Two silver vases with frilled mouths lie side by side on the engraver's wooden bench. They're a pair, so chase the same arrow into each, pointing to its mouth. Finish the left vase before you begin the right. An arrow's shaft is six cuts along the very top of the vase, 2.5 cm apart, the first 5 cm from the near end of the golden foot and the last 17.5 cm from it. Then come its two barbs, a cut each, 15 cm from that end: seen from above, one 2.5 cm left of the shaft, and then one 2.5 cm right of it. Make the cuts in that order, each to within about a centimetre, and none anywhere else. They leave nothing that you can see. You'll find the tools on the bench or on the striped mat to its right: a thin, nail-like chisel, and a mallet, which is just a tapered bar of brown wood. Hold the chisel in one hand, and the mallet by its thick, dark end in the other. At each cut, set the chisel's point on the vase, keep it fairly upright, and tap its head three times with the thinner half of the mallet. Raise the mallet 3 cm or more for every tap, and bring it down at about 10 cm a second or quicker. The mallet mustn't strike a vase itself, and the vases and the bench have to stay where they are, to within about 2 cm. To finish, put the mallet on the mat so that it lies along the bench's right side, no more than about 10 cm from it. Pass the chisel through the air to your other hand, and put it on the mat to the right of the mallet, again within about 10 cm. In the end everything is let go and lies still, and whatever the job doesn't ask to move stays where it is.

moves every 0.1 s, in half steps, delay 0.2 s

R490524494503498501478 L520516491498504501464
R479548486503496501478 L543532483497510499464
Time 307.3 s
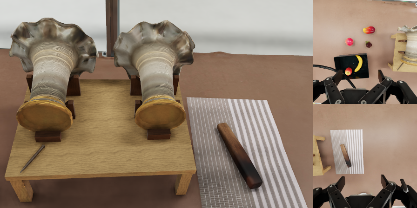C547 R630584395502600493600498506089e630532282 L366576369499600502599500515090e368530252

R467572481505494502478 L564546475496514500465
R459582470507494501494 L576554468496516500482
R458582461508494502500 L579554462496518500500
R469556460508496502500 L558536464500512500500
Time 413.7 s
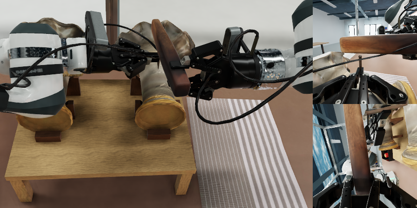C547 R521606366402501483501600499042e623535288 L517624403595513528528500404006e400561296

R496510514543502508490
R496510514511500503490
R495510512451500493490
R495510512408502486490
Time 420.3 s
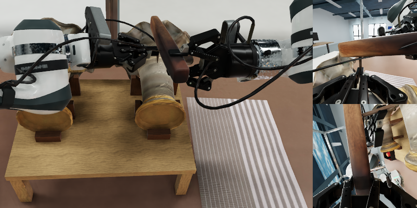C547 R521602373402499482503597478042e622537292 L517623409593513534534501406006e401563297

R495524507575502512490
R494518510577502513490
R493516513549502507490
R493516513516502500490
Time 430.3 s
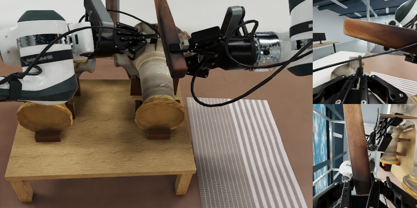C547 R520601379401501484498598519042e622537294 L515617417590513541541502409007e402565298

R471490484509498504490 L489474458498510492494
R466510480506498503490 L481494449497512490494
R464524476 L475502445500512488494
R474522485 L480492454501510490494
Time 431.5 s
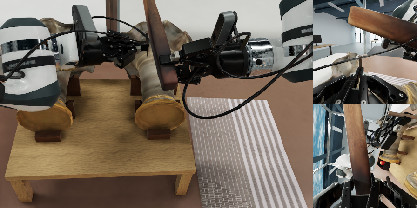C547 R515605371402504481499597524042e621537292 L509623411593509536536501407006e398561297

R482518512490504507490 L501480472502504492494
R481512515493504508490 L503476476500504491494
R482506517495504507490 L504470478500504491494
R482500517495504507490 L505466479501504493494
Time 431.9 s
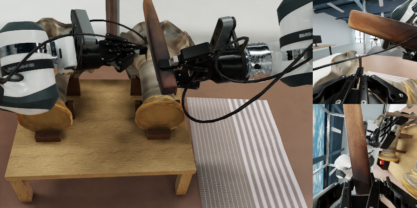C547 R515607371402504481500598522042e621537292 L509624410593509536536501407006e397561297

R482496517496504509490 L506466481501504493494
R482496517496504509490 L506466481501504493494
R482496517498504508490 L506466481501504493494
R484500513498502505490 L504470482501502493494
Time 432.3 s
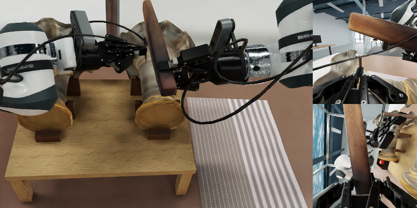C547 R515607371402503482499598521042e620537293 L509624410593508535535501406006e397561297

R489500513 L500478484
R492498511 L499488489
R496498509 L499496494
R498498505
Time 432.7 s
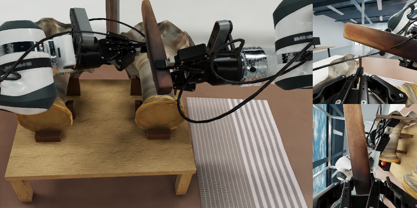C547 R513608372401501483497598519042e620538294 L510620408594505534534500406006e396560297

hold
L501504502
hold
hold
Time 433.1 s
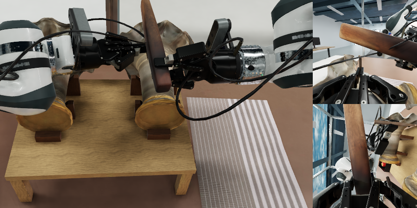C547 R513607373401500483497598520042e620538295 L509620407594505534534500406006e396559296

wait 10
L502502504
L502504504
L503508505
L503514505
L506516506
R501500497 L507516508
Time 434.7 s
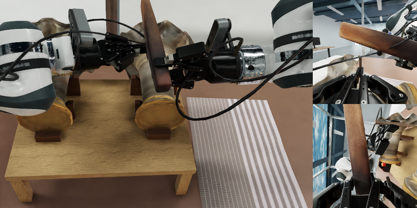C547 R513607373401500483497598520042e620538295 L509621407594505534534500406006e396559296

L507512508
L505508509
L507506508
L507506508
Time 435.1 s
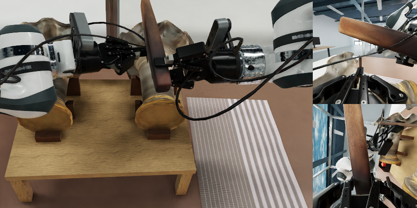C547 R513607373401500483497598520042e620538295 L510623408594505534534500406007e396560297

L506504506
L506502506
L505500504
L505500504
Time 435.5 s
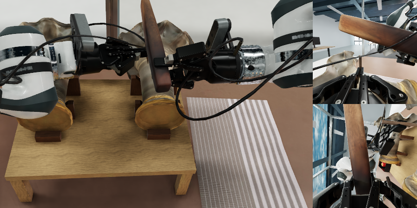C547 R513607373401500483497598520042e620538295 L510624408594505534534500406007e396561298

L505500504
L505500504
L504500503
hold
hold
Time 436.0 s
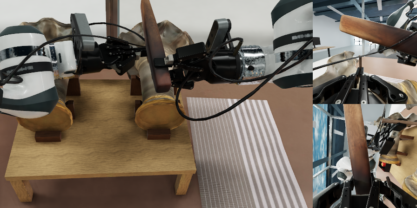C547 R513608373401500483497598520042e620538295 L510624409594505534534500406006e397561298

hold
hold
hold
hold
hold
